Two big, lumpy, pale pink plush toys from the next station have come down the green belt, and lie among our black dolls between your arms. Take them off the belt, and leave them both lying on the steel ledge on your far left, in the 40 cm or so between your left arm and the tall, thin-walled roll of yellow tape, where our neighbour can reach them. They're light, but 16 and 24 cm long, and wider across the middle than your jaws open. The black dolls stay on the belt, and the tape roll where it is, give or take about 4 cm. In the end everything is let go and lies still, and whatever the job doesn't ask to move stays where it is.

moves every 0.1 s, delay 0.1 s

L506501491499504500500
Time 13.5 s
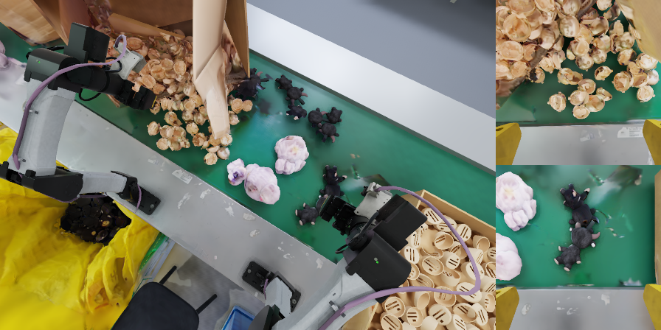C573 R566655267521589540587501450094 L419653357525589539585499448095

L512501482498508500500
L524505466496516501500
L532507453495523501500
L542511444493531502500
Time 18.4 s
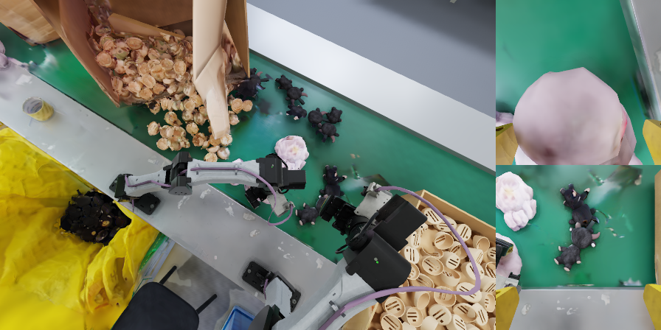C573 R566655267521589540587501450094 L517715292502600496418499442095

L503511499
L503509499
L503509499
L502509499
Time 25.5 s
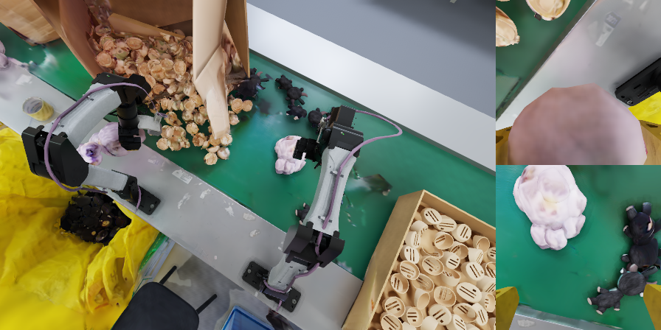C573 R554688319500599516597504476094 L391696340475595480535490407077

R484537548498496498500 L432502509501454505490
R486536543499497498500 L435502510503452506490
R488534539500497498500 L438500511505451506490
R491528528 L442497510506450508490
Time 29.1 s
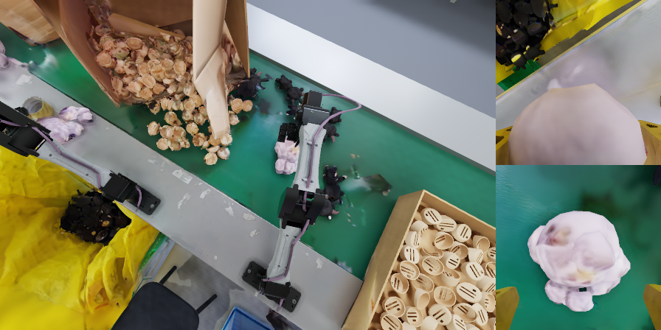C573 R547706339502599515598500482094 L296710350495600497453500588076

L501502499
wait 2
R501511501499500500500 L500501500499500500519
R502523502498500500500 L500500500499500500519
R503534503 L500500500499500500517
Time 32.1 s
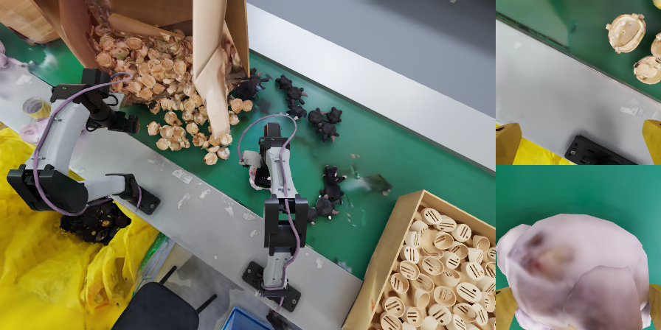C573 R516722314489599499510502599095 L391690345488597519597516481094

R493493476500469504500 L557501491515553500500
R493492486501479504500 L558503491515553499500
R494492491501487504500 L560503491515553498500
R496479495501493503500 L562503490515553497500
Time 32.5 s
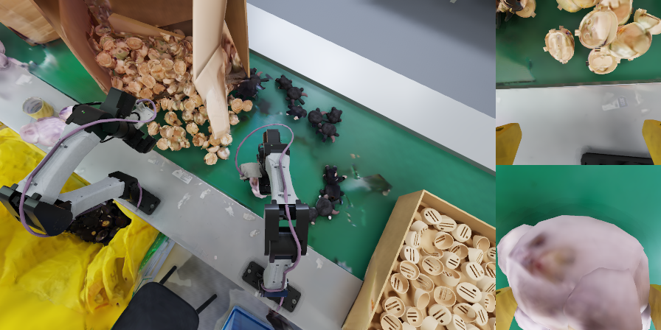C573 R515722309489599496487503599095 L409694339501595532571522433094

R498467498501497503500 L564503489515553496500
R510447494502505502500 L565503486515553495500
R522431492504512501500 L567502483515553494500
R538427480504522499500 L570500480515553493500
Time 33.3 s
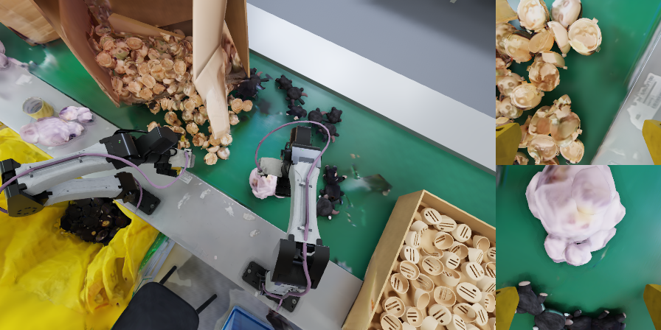C573 R536695301494599509523492597095 L445703323536589529474539412094

R546478448502541496500 L586493475520551486500
R537486454502537497500 L590493475522550483500
R531488460503533497500 L592492476523549482500
R522492470503525498500 L591492479524545481500
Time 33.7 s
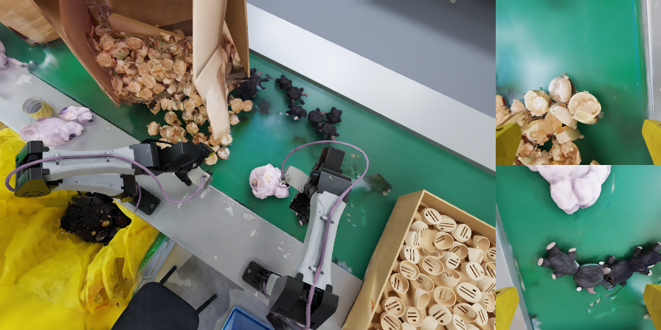C573 R551690286503599512559489580095 L468708316551584521438552441094

R515493477503520498500 L590491481525543479500
R508494488503512498500 L583485485524537478500
R504495494503507499500 L579479488522533476500
R502495499503504499500 L566474491518526477500
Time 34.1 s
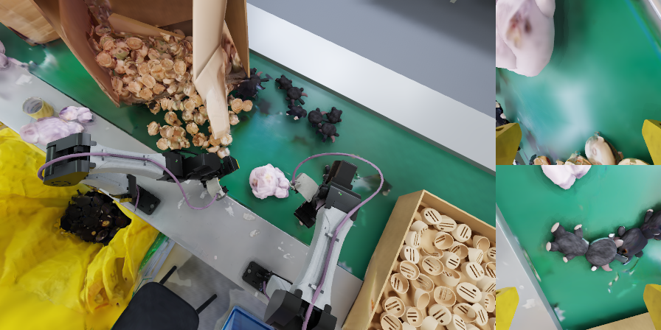C573 R554689280506599511570488570095 L486716312562577516426564478094

R501495499503503499500 L556474492515521479500
R501494500503502499500 L540473492510515483500
R500494499 L530473492506511486500
R500495500 L523473493503508488500
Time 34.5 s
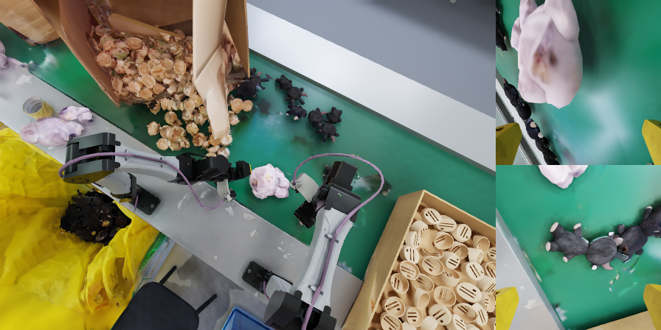C573 R554689280507599513571486569095 L495716311570570515430571496094

R500497500 L520475493501506489500
L518477493500505490500
L516479493500505491500
L514482494500504492500
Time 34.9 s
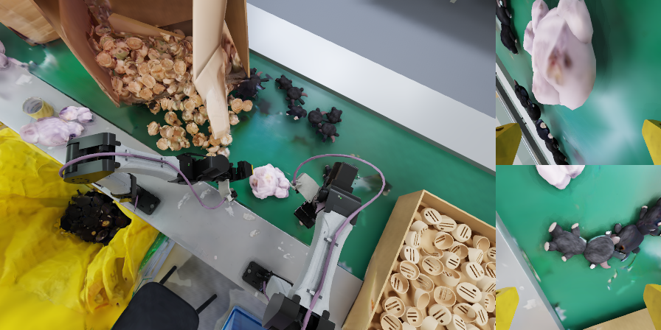C573 R555688279507599514572485568095 L498713310573567514433574499094

L509487496500503494500
L504492498500501497500
L501495500
L500497500
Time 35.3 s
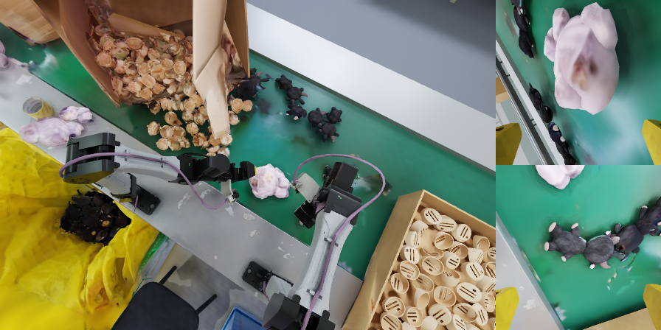C573 R555688280507599514572485568095 L501711309576563512436577500094

L500497500
L499498500
L499498501
L499499501
hold
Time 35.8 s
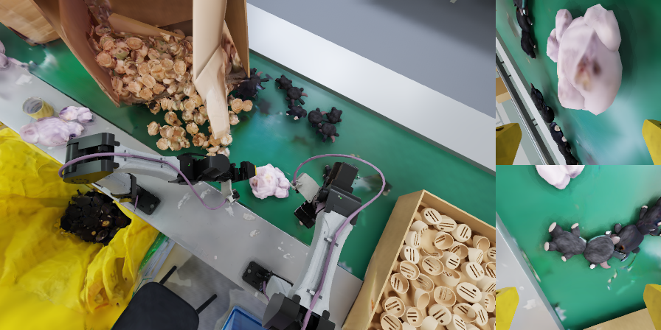C573 R555688280507599514572485568095 L501710309577563512437577501094

L499501501
L499501501
L499501501
L499501501
L499501501
hold
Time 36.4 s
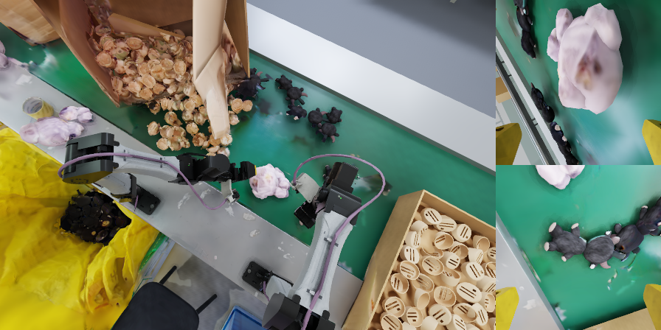C573 R555688280507599514572485568095 L501710309577563512436577501094

hold
hold
L504500503499509500500
L507500506499518500500
L521509505500521500500
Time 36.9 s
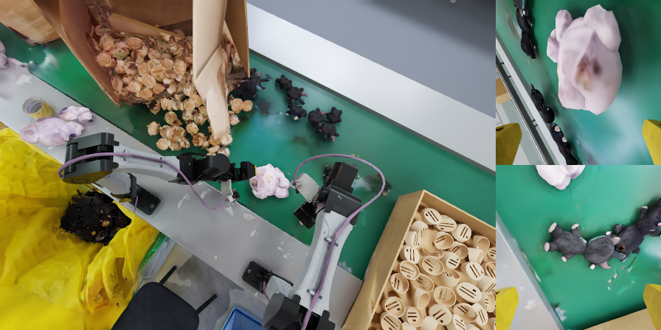C573 R554688280507599514572485568095 L502708310578562508437578503094

L532524502500520501500
L534538492500516503500
L530540490499511502500
L523528491500507500500
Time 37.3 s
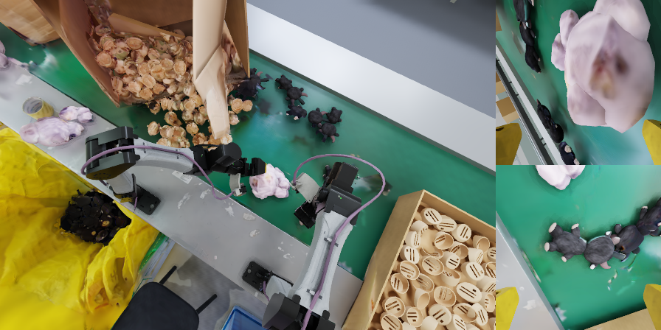C573 R554688280507599514572485568095 L511716312576564499436576510094

L521519493500505498500
L516513494500504498500
L512513495500504499500
L506512496500503500500
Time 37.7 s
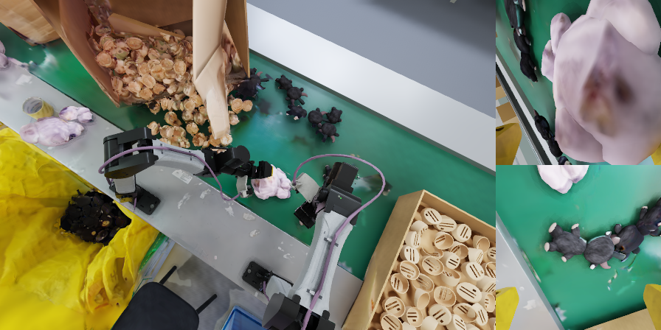C573 R554688280507599514572485568095 L517718312577563498437577512094

L503512495500503500500
L502512495500503500500
L501512496500503500500
L501512496500503501500
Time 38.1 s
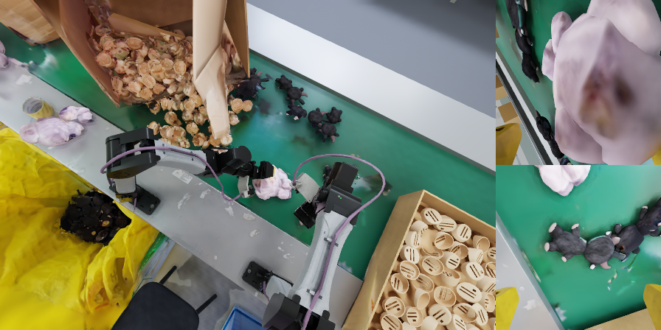C573 R554688280507599514572485568095 L517718311578563497438578512094

L500512496500503501500
L500511496
L500507497
L500503498
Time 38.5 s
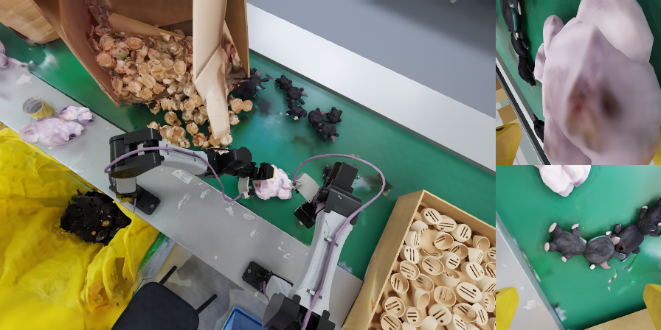C573 R554688280507599514572485568095 L518721311577563496438577513094

hold
hold
L499501500499500500460
L499502500499500500460
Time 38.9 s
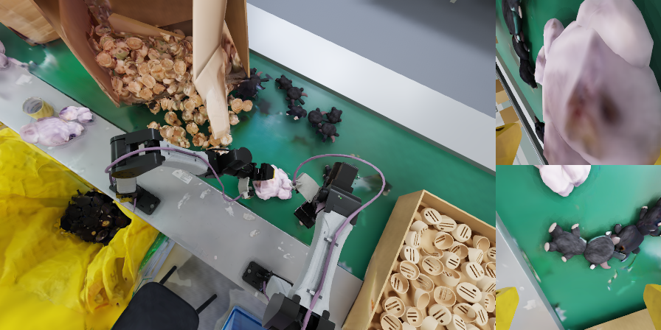C573 R554688280507599514572485568095 L518721310578563495438577514076

L499502500500500501460
L499501501500499501460
L499501501500499501460
L499501501500499500460
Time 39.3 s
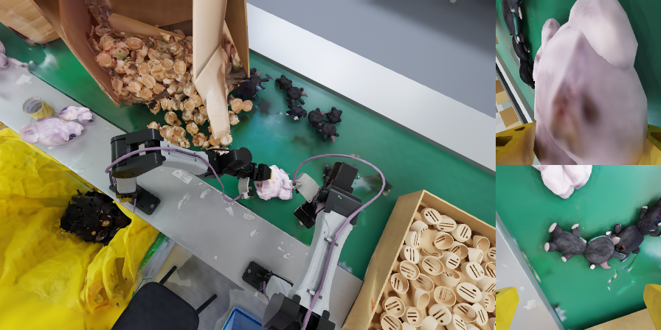C573 R554688280507599514572485568095 L518721310578563495438577514065

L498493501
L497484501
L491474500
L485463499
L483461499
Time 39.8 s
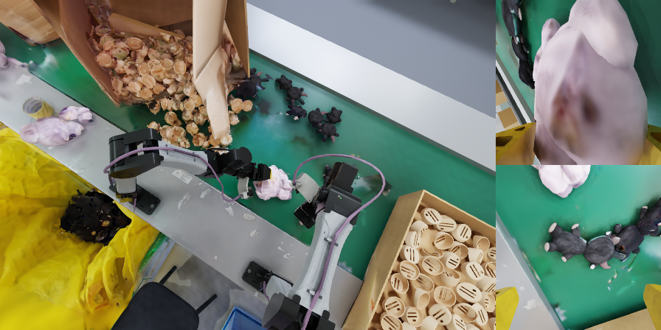C573 R554688280507599514572485568095 L516718310577564495437577514065

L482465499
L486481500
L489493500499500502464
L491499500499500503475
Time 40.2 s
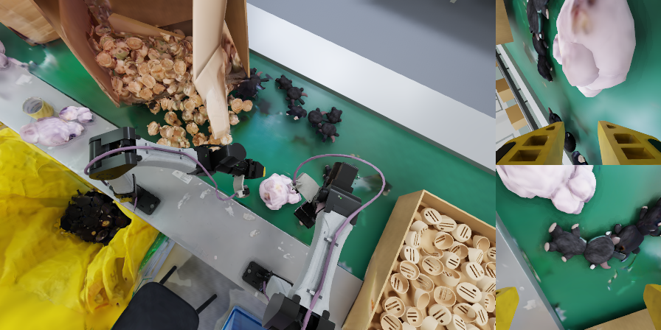C573 R554688280507599514572485568095 L514710309579562495439578514009

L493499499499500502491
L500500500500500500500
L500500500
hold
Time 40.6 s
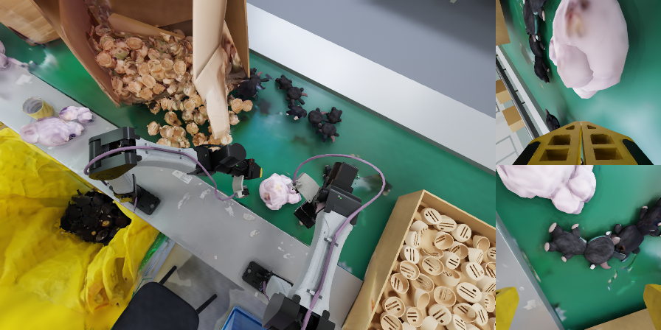C573 R554688280507599514572485568095 L513710309578563495438578514000

hold
L500501492499495501540
L501502483499490501540
L500503477498485501540
L499501476498482500540
L498498488499481499540
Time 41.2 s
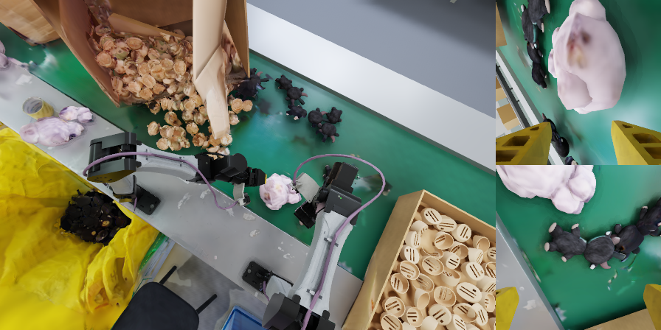C573 R554688280507599514572485568095 L513713300576565498435576509065

L499494497500482498529
L500492505500486497513
L501491508500490497505
L501491508500493497500
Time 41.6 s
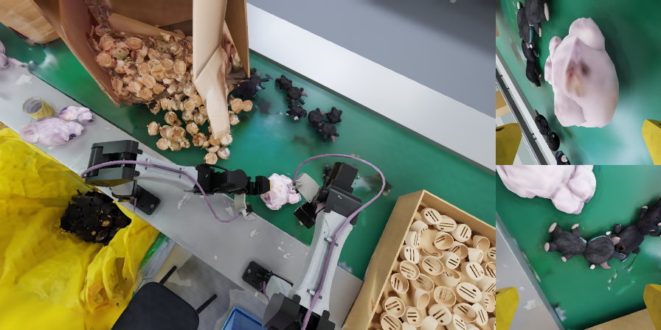C573 R554688280507599514572485568095 L513713297575565506434576502094

L501492506500495497500
L501491505501496497500
L501492505501497497500
L501492504501498497500
